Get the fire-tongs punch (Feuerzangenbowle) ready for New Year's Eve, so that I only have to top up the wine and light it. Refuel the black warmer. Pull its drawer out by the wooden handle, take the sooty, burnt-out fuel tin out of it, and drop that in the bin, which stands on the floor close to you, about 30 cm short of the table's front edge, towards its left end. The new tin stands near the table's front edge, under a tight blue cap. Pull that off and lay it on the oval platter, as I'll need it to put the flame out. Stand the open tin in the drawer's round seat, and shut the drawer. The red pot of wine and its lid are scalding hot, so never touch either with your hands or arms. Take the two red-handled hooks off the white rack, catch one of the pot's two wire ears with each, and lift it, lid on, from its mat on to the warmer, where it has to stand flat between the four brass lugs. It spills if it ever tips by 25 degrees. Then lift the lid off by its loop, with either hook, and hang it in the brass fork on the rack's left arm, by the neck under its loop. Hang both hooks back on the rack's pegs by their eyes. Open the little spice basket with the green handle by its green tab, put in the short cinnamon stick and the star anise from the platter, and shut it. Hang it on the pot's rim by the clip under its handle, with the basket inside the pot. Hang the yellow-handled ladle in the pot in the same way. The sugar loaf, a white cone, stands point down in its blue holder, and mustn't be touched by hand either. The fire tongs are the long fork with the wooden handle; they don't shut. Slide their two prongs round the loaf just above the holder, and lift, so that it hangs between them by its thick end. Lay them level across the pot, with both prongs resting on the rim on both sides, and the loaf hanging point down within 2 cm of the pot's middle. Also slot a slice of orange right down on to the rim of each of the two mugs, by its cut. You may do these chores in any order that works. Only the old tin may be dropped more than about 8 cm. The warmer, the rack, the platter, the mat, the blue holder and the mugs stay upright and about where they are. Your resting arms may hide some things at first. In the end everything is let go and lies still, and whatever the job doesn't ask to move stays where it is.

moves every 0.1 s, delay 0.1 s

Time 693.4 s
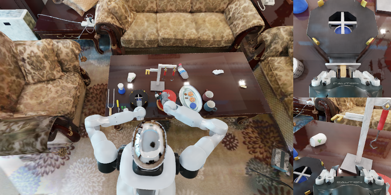C561 R522804431476556579595496531043e614742320 L485846403498587550600497509029e406757333

R549470541508513504500 L498499513
R550470541508512504500 L499499507
R552469542508512503500 L499498504
R547470538508511503500 L499498503
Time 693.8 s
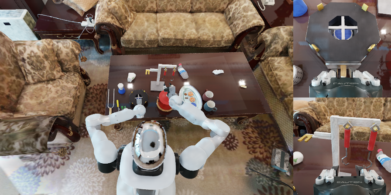C561 R542793448488547588599498514043e616742318 L484846408497587550599497510029e407756335

R540473533507510503500e496504502 L499498503
R526480523505507502500e496505502 L499498503
R515487515503504502500 L500498503
R505494506 L500498502
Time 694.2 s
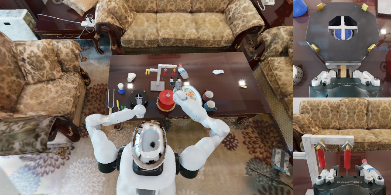C561 R559784461500538592600500500043e615742319 L484846408498587549600497510029e407756335

R502494503 L499498502
R499494502 L499498502
R499494502 L500498502
R499494502 L500498502
R499494502 L499498502
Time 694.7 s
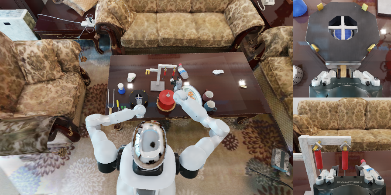C561 R560784462500538592600500499043e615743319 L484846408498587549600497510029e407756335

R499496501 L499498502
R499497501 L500498502
L500498502
L499498502
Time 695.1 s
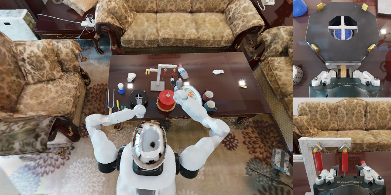C561 R560782462500537593600501499043e615742319 L484846408498587549600497510029e407756335

L499498502
L500498502
L500483496
L501469491
L515458501503506497505
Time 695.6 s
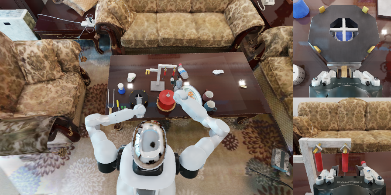C561 R560782462500537593600501499043e615742319 L484842407497587550599498510029e406755335

L527457512506512496505
L532458528509516495510
L536464536510519494507
L534466541510519494507
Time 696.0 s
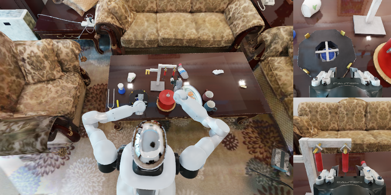C561 R560782462500537593600501499043e615742319 L495823416513580558599491491036e404749338

L533467542510518494500e504491508
L533467542511517495500e507492509
L535467541512517495500
L535466542513517495500
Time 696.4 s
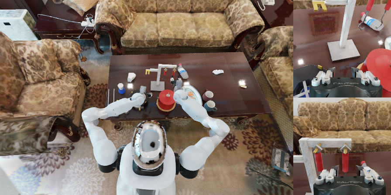C561 R560782462500537593600501499043e615742319 L510807434537567565592486463041e406744342

L533470542514516496500
L533470543515514496500
L534470543515514496500
L530474539513513496500
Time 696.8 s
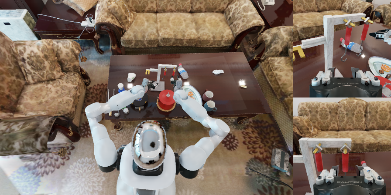C561 R560782462500537593600501499043e615742319 L526791451557548566579490439041e412739348

L524478536512511497500
L515488525508507498500
L509495515504504499500
L504502505
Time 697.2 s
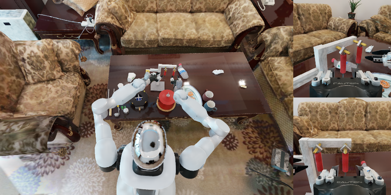C561 R560782462500537593600501499043e615742319 L536781464569535564569497427041e422736353

L502504500
L501505498
L502505497
L502505497
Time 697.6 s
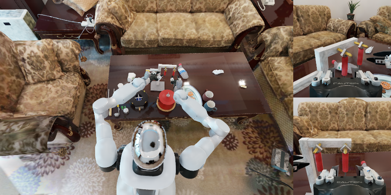C561 R560782462500537593600501499043e615742319 L536781465569534563568498427041e423735353

L502504498
L501503498
hold
hold
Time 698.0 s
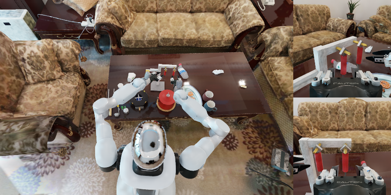C561 R560782462500537593600501499043e614743320 L537782464570534563568498426041e424736354

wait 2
R497507516500501500500 L511507511500501500500
R495514532500502500500 L523515522500502501500
R498515531 L522514521
R504512523 L511509519
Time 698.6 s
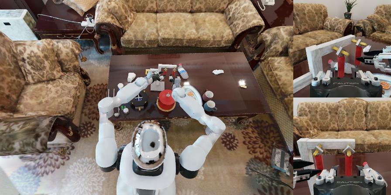C561 R557785470501537593600502499043e610744324 L543785468571535561566497425041e432736355

R506506512500501499460 L502504512500499500460
R504503504500501499460 L500501505500500500460
R502502500500501500469 L498499502500500500470
R501501500500501500483 L499499501500500500483
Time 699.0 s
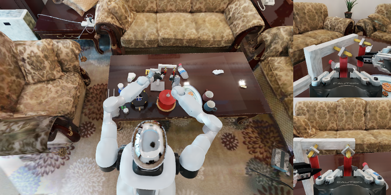C561 R558787474502537593600501498018e606744327 L545787472571535561566497425018e439737357

R501502500500500500483 L500499501500500500483
R501502499500500500483 L500499501501500500483
R501502499
R501502499
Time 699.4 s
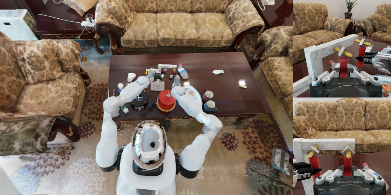C561 R558787474502537593600501497018e606744327 L545787472571534561566498425018e438737357

R501502499
hold
R501500493 L500499494
R500499487 L500498487
R501499478 L499499475
R501499471 L499499466499500500490
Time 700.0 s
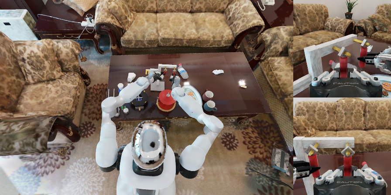C561 R559787471502537593600501497018e609744324 L544786469570534562567499425018e434737355

R518500463500494500490 L486500455499496500490
R533501459500488500490 L474499447500492499490
R551504455500487499490 L470499438500491499490e445521466
R548507452500486500490e541479440 L470497434500491499490e450521463
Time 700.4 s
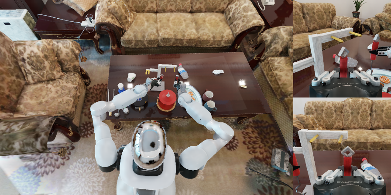C561 R566787455491537592600501509018e622740310 L534788453563535569574499433018e416740348

R535511455500489500490e528485449 L468495435500491498490
R523513460500492500490 L466495437500491498490
R506508477500495500490 L485505445500494499490
R504503493 L503514454500498499490e493520480
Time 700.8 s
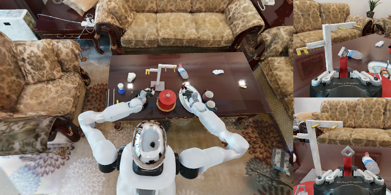C561 R578792438477537590597502524018e633734292 L519789430552535578584499445018e399747335

R498497500 L508511473e500516488
R499497501 L503502491
R500498501 L500493503
R500498501 L500497501
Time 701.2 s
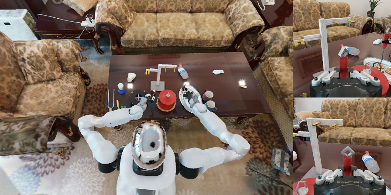C561 R578792437477537590597501525018e633733291 L520792421552535578584498446018e397751331

R500498501 L500498501
L500498501
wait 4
R495500499501500500490 L507500500501499500490
R489501498502500500490 L514501500502499500490
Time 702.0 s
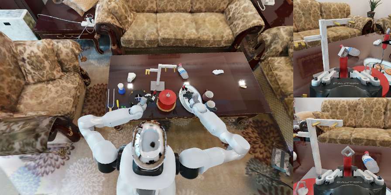C561 R578792437477537590597501524018e633734291 L520792421551534579584498446018e398752331

R482503495 L520503500
R479505493 L518505503
R483501494 L514500503
R486497495 L510496502
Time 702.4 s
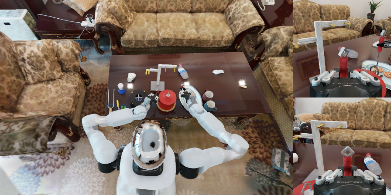C561 R573791436477535591597500524018e633735292 L527791422551533579584499446018e403754334

R492491497 L505491501
R497486500 L502487501
R501485501 L501485500e501502499
R501486501 L500486501e500502499
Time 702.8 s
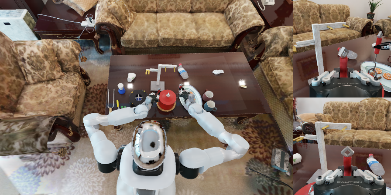C561 R569789435477536590597501525018e633734292 L529789422551534579584499446018e405753335

R501487502 L500487502
R501488503 L501491501
R501492502 L500494501
R501493502 L500495502
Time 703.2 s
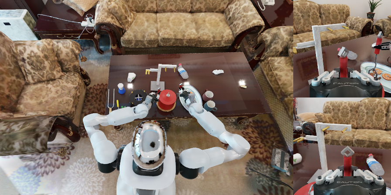C561 R569787434477537590597501525018e633733291 L529787421551534579584499446018e405754335

R501494503 L500495502
R501494503 L500495501
R501494502 L500497501
R501496501 L500498501
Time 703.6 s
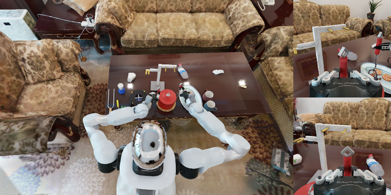C561 R570786435477536590597501525018e633733291 L529786422551534579584499446018e405754335

R501498501
hold
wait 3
R494494501 L494494501
R488488501 L488488501
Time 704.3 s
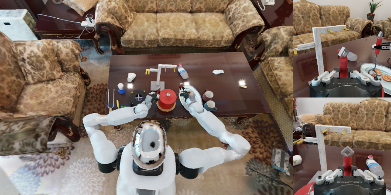C561 R570785435477536590597501525018e633733292 L529785422551533579584499446018e404753335

R479480501 L480481502
R476476502 L476478501
R473473502 L474476502
R473473502 L474475501
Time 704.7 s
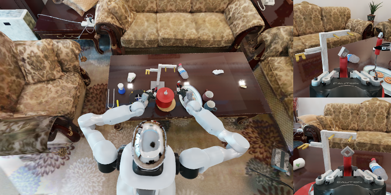C561 R562778436477536590597501524018e632733294 L521777423551533579584499446018e398749332

R472476502 L473478501e481491487
R471478502 L472480501501499500490e481492485
R468483502 L469486502
R465487503 L467490501
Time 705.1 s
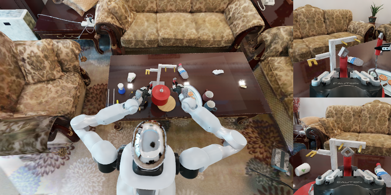C561 R551769437477536590597501524018e630735300 L510768424551532580585499447018e389744327

R461493502e483519520 L462494503
R459496502e480522521 L460497503
R459500501 L459501503
R459502501 L460502503e481492474
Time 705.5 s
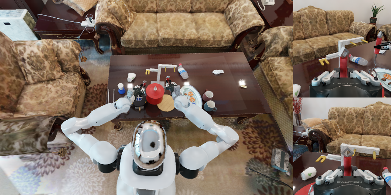C561 R537766438477535591597501524018e623741309 L496766425551532580584499446018e380738319

R460503501 L461502503e484493474
R460502501 L461502503
R463503501 L464502503
R464503502 L465503503
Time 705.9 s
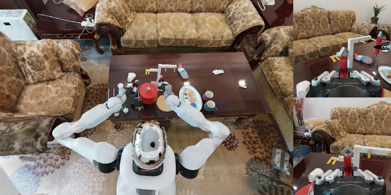C561 R522766440477535591597501524018e614746317 L481766426551532580584499446018e373734309

R466504501 L467504503
R466504500 L467504503
R467505500 L468505503
R466505501 L467504503
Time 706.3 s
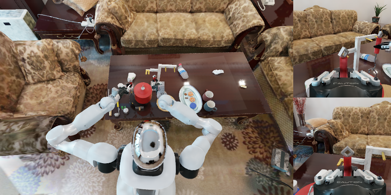C561 R510767441477535591597501524018e606749324 L468767427551532580584499446018e369729302

R472504500 L473504503
R478503500 L479503503
R489502500 L490502501
R494502498 L495502500
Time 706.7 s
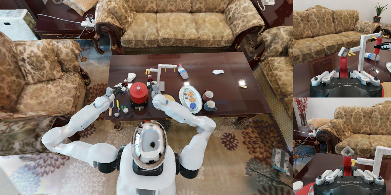C561 R501768442477536591597502524018e599751329 L460768428551532580585499447018e367726298

R498502498
R498502498
R498502498
R498502498
R498501499
hold
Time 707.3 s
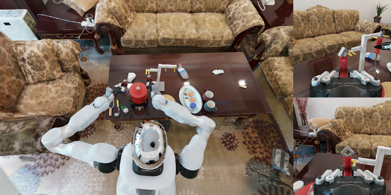C561 R500768441477536591597501524018e598751329 L459768428550533580585499447018e367725298

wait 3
R500504500500499500490 L500504501
R500508500500498501490 L500509501499499500490
R501513499 L501513501
R502516499 L503514499
R500516499 L502514500
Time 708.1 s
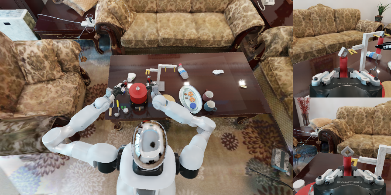C561 R500770441475535590597501526018e599752328 L458771428549533580585499448018e367726298

R500515500 L501514500
R500515500 L501514500
R500515499 L501515499
R500514498 L501514498
